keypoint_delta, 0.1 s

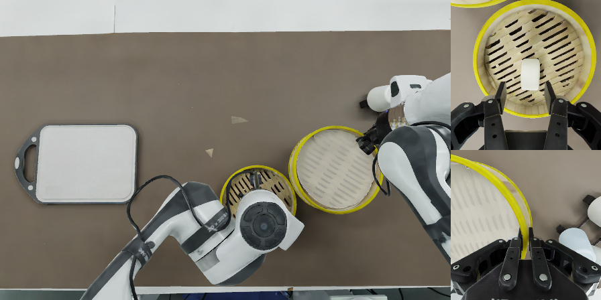R 340 740 101, -9 99 -10, 69 13 71, 12. L 72 770 -57, 7 100 2, 12 1 -99, 52. Camera 896, -2 99 10, 100 2 0

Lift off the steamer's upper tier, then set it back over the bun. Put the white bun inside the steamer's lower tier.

R473502484504501509489498492 L468478495536494496537496505
